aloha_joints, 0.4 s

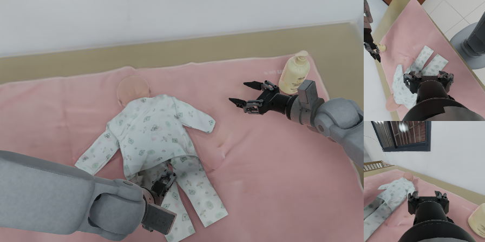R joints -8 33 -54 74 68 0 -25, 649 -230 143, 64 63 -43, 69 -72 -4, 72. L joints -39 -62 105 -125 -46 40 3, 358 2 121, 30 -32 -90, -78 46 -42, 102. Camera 90 -2 1002, 49 -5 -87, -11 -99 0
[-0.688, -1.076, 1.839, -2.187, -0.799, 0.692, 0.049, 1.00, -0.148, 0.575, -0.942, 1.298, 1.192, 0.003, -0.430, 0.70]

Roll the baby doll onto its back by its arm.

[-0.760, -1.389, 1.865, -2.046, -0.755, 0.611, 0.226, 1.00, -0.201, 0.678, -0.968, 1.160, 1.140, 0.169, -0.554, 0.71]
